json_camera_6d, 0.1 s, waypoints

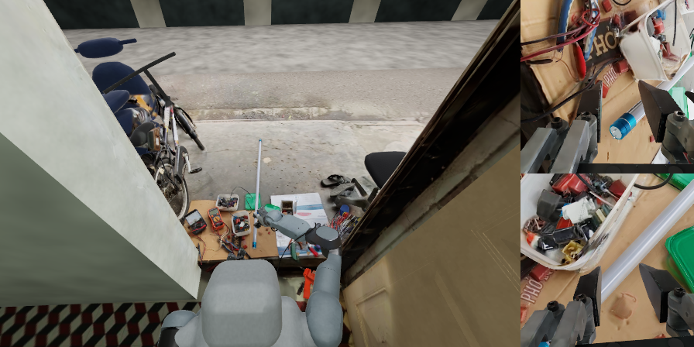R -29 353 1400, -36 32 87, 70 -52 49, 35. L -132 486 1262, -16 -11 98, 28 -96 -6, 32. Camera 1345, -1 -70 -71
{"right": {"position": [-0.029, 0.353, 1.400], "rotation": [-0.609, -0.792, 0.040, 0.704, -0.517, 0.486], "gripper": 0.035}, "left": {"position": [-0.132, 0.486, 1.262], "rotation": [-0.945, -0.268, -0.187, 0.284, -0.957, -0.061], "gripper": 0.032}}

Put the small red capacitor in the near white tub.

{"right": {"position": [0.047, 0.384, 1.402], "rotation": [-0.744, -0.666, -0.063, 0.506, -0.622, 0.598], "gripper": 0.039}, "left": {"position": [-0.132, 0.486, 1.262], "rotation": [-0.947, -0.265, -0.180, 0.278, -0.959, -0.054], "gripper": 0.031}}
